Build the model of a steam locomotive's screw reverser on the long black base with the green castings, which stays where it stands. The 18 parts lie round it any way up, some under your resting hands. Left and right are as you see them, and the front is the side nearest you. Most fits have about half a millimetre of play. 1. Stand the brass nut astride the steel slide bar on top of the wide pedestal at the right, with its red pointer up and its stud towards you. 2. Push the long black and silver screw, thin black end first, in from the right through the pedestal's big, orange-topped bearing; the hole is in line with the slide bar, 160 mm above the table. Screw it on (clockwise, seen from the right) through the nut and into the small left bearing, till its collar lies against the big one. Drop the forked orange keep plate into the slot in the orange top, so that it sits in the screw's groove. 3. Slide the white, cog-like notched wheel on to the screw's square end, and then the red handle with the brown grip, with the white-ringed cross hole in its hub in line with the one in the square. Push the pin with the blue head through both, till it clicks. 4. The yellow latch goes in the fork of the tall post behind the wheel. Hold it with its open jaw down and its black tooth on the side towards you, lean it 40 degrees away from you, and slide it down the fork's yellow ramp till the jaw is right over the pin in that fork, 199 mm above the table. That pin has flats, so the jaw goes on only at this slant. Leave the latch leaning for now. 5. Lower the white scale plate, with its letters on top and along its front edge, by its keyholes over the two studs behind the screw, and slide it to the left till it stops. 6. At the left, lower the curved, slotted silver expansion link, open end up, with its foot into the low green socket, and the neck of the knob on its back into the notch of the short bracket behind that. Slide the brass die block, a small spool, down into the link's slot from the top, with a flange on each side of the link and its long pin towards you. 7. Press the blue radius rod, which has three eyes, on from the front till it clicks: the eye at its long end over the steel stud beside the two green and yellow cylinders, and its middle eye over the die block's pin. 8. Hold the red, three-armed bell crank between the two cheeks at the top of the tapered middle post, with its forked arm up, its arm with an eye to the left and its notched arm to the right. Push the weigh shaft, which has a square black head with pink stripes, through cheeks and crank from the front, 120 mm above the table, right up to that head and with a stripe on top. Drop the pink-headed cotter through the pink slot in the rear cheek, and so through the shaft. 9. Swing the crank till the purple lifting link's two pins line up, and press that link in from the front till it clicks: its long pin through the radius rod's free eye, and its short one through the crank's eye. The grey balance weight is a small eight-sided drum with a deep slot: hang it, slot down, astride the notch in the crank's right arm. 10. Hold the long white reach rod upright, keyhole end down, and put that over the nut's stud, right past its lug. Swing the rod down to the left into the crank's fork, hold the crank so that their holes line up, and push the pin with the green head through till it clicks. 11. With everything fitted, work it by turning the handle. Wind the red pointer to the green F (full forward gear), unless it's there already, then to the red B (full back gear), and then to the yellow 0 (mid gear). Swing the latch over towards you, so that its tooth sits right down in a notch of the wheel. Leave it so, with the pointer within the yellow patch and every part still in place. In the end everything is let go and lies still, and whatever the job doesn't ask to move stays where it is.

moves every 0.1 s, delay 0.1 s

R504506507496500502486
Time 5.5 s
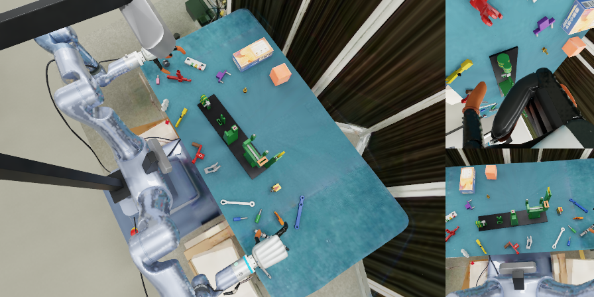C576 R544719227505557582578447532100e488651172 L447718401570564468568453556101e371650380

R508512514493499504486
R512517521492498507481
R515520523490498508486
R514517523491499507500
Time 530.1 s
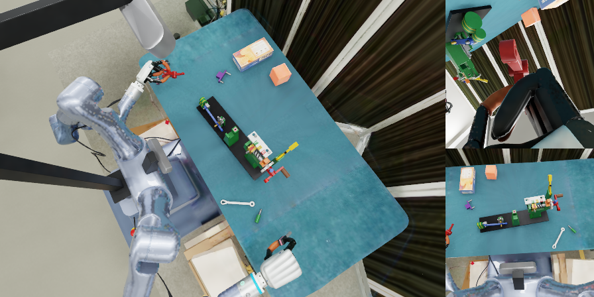C576 R548696221505557582577446533017e435675174 L440723390600504492509461592014e356689317

L501521490486492509491
L501520491487493511491e500492479
L502519492488495512491e501493483
L502519491487497512491
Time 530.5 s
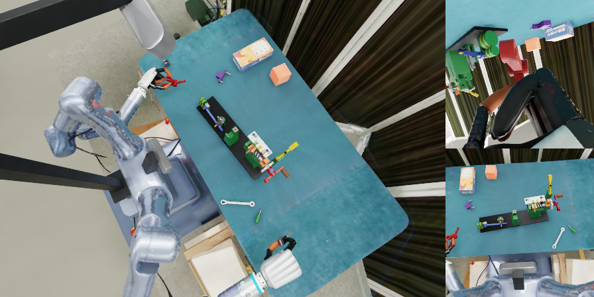C576 R548696221505557582577446533017e435675174 L440732386598521501504479598014e357686304

L502518492488497513491
L502516493489497513491
L503516495491498509491e503505503
L504517495492499505491e495506515
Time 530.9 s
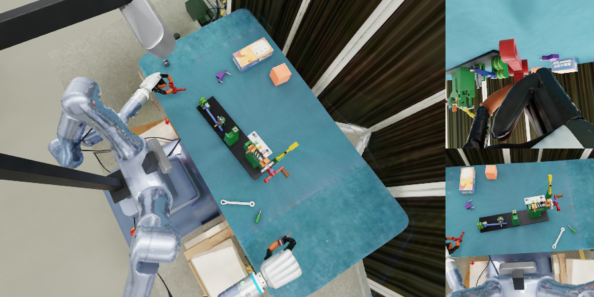C576 R548696221505557582577446533017e435675174 L440741383590544499504494600015e363687295

L503515496495499504491
L502510497497499503491
L502509498e492503519
L501508500e489502523
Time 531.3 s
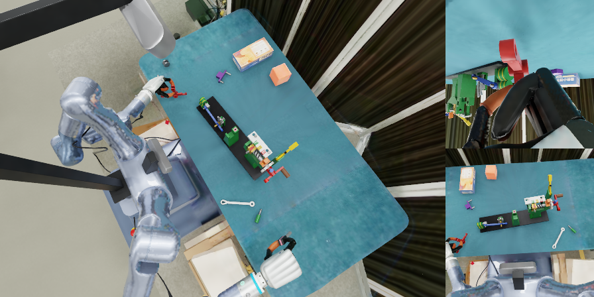C576 R548696221505557582577446533017e435675174 L441747382587548497503501600015e362688299

L499509500
L500508500
L500508499e494501518
L501507500e492501523
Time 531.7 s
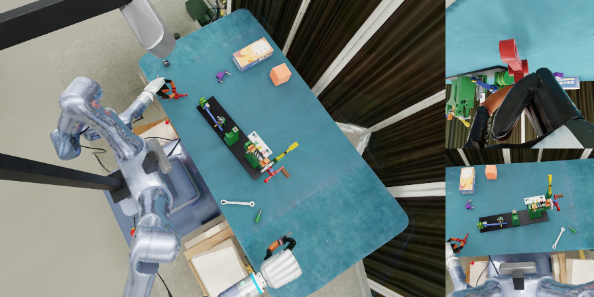C576 R548696221505557582577446533017e435675174 L441750382587548497503501600015e360689305

L499506500500501502491
L500503499
Le498500506
Le498500506
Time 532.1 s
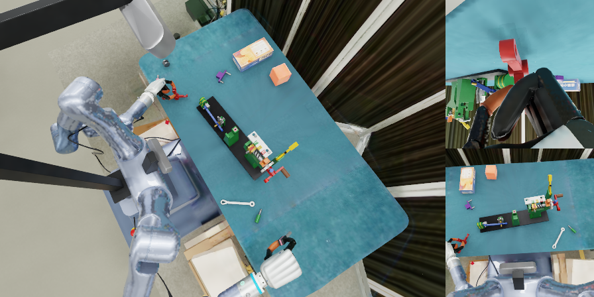C576 R548696221505557582577446533017e435675174 L441752382587549496504501600015e358690310

hold
hold
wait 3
L500501500
L500503501500501501491
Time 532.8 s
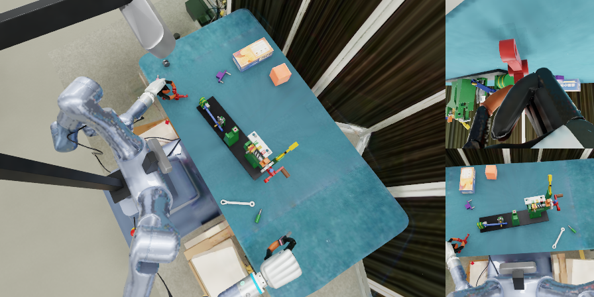C576 R548696221505557582577446533017e435675174 L441752382587549496504501600015e357690312

L499504501e495500518
L499503500e494499522
L499504500
L499504500
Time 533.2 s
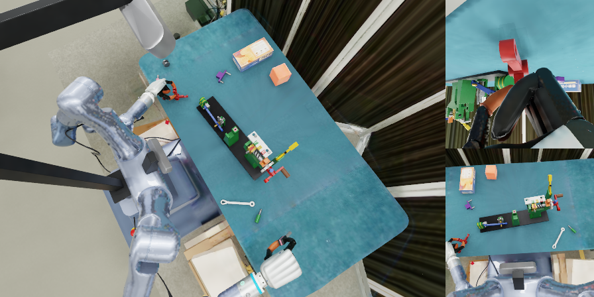C576 R548696221505557582577446533017e435675174 L441753382587550496504501600015e356690317

L499504500
L500504500e499500516
L501502500e498500516
hold
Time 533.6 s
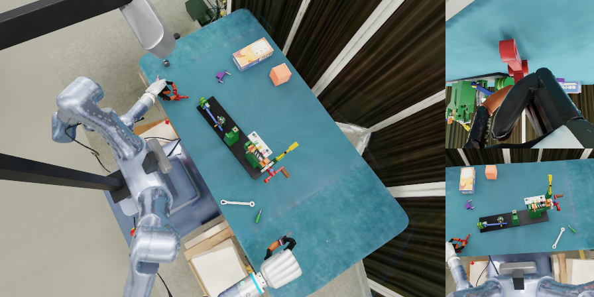C576 R548696221505557582577446533017e435675174 L441754382587550496504501600015e356690320

hold
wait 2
L499501500501500501517
L499501500501500501517
L500500500500500500511
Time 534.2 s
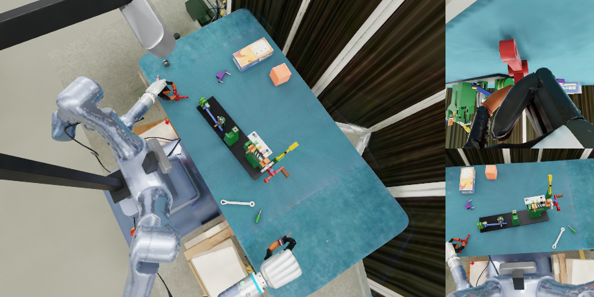C576 R548696221505557582577446533017e435675174 L441754382586551496504501600017e356690321

hold
hold
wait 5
L490494501
L480488501500501500500
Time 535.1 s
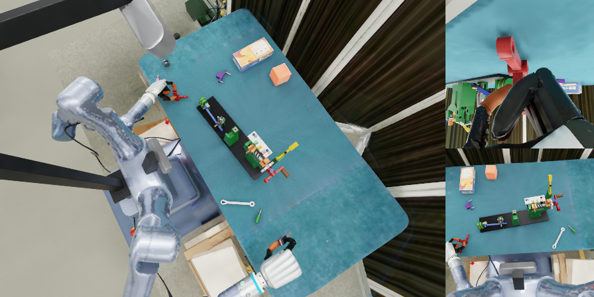C576 R548696221505557582577446533017e435675174 L440754382586550496505501600020e355689322

L482490502502508502500
L490493503503515503500e480472532
L497495503504518504500e485474538
L499498503505519505500
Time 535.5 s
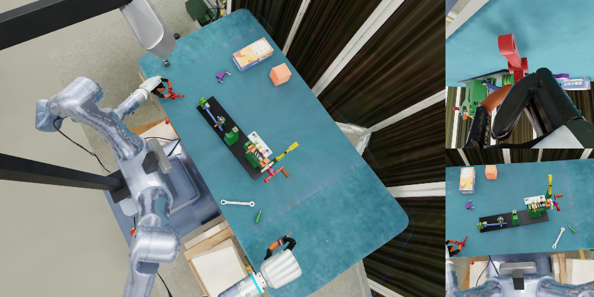C576 R548696221505557582577446533017e435675174 L435750383585551485518499598020e348680329

L501500502505520504500
L501500503505519505500
L501500503505519505500
L501499503504519504500
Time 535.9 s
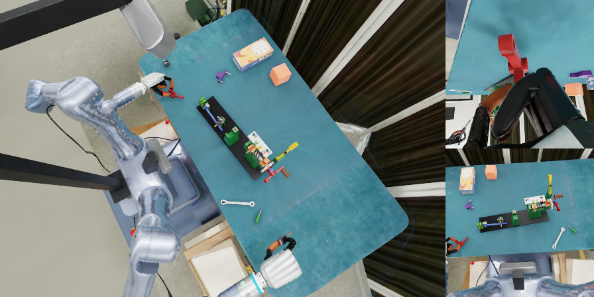C576 R548696221505557582577446533017e435675174 L436749383576556467543495590020e346671343

L500500503505520505500
L500500503505520505500
L500500503506519504500
L501499503506519504500
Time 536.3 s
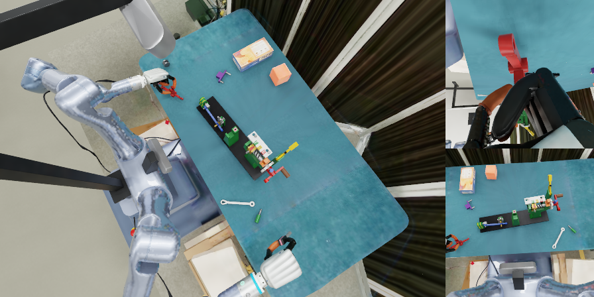C576 R548696221505557582577446533017e435675174 L437749384562561451566493575020e350663357

L502499503505519504500e522482535
L501499504505519504500e524483533
L501499504505519504500
L501499503505520504500
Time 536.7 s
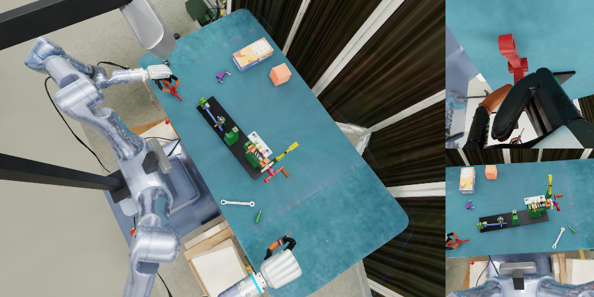C576 R548696221505557582577446533017e435675174 L438748385545566440584493555020e358656370

L502499503505520503500
L502499503505519503500
L502499503505519503500
L502498503505519503500
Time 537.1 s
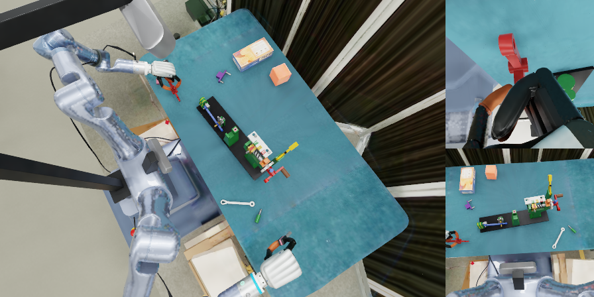C576 R548696221505557582577446533017e435675174 L439748386524571434595495530020e368653378

L502500501505518503500
L502502500504517503500
L502505497502510502500
L502507494501504500500
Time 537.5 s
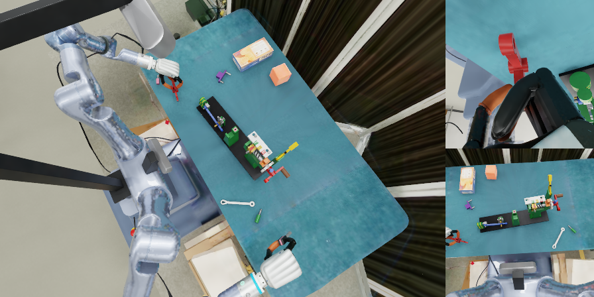C576 R548696221505557582577446533017e435675174 L440748387506576435600497507020e376652382

L500508492
L500507494e505503501
L499507495e505503502
L501505494499501500500
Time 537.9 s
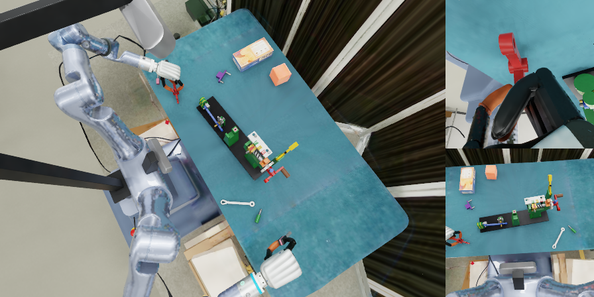C576 R548696221505557582577446533017e435675174 L440751385505576436600498504020e377654383

L501504496
L501502498
L500501498
hold
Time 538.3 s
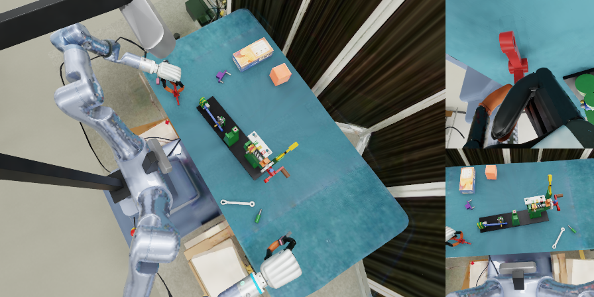C576 R548696221505557582577446533017e435675174 L440752384504576435600497504020e378655383

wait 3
L499490497
L499478494
L499479507495494500500
L499487519489490500500
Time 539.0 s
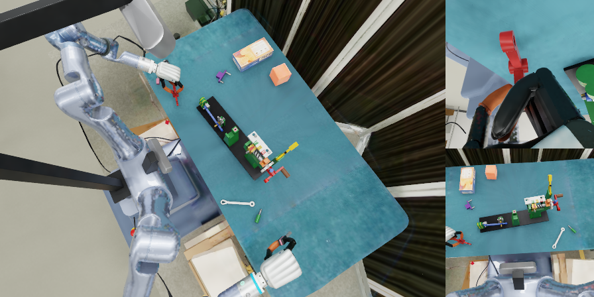C576 R548696221505557582577446533017e435675174 L440747382505574433600498505020e377651383

L498495516494494500500
L498501511496494500509
L497503511493492500509
L495504513494493501505
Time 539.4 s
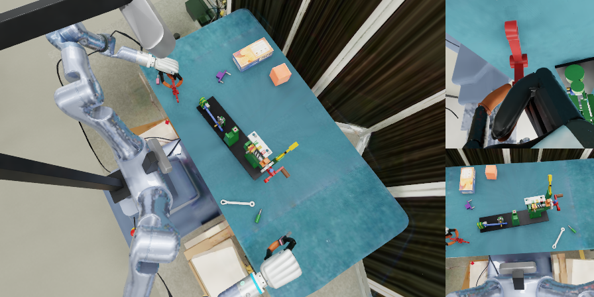C576 R548696221505557582577446533017e435675174 L440744388513566426599499516025e378652383

L498505504497496500500
L501506497
L501505494
L502504495499499500500
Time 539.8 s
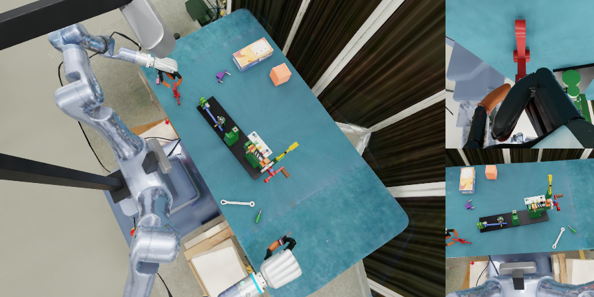C576 R548696221505557582577446533017e435675174 L439747389516564424598500521026e378654383

L502505496
L501505496
L501503497
hold
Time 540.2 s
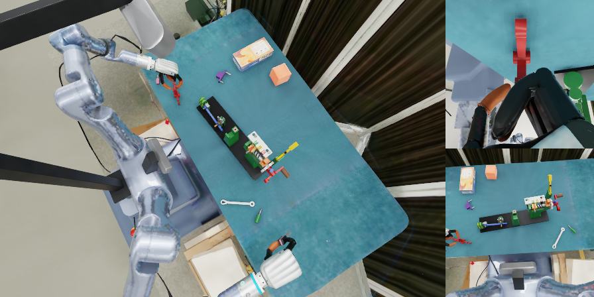C576 R548696221505557582577446533017e435675174 L439749387516563424598501522026e377656382

hold
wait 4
L501502499
L502504497499500500500
L502505495
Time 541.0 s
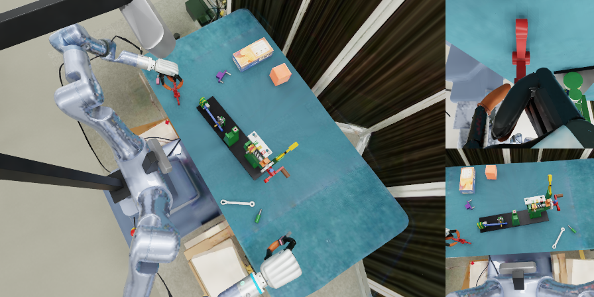C576 R548696221505557582577446533017e435675174 L440749386517563424598501522026e377656382

L501505495
L500503497
hold
hold
